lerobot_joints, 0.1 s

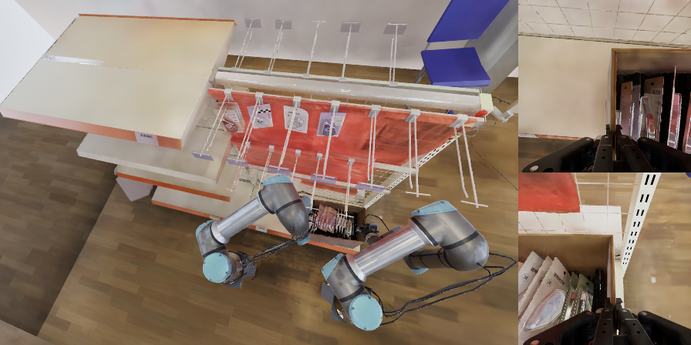R joints 43 -26 116 -22 66 -44, 441 -414 260, 54 3 -84, 4 -100 -1, 6. L joints 38 -27 112 -176 -88 124, 435 -21 262, 4 0 -100, 7 -100 0, 6. Camera 71 1 1763, 36 21 -91, 25 -96 -12
{"right_j1.pos": 42.8, "right_j2.pos": -26.5, "right_j3.pos": 116.2, "right_j4.pos": -21.9, "right_j5.pos": 65.5, "right_j6.pos": -44.4, "right_grip.pos": 6, "left_j1.pos": 38.1, "left_j2.pos": -26.6, "left_j3.pos": 111.5, "left_j4.pos": -176.1, "left_j5.pos": -88.2, "left_j6.pos": 124.4, "left_grip.pos": 6}

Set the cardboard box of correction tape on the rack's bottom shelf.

{"right_j1.pos": 43.3, "right_j2.pos": -26.2, "right_j3.pos": 115.6, "right_j4.pos": -22.5, "right_j5.pos": 65.9, "right_j6.pos": -43.2, "right_grip.pos": 0, "left_j1.pos": 38.8, "left_j2.pos": -26.0, "left_j3.pos": 110.0, "left_j4.pos": -175.3, "left_j5.pos": -88.2, "left_j6.pos": 125.7, "left_grip.pos": 0}
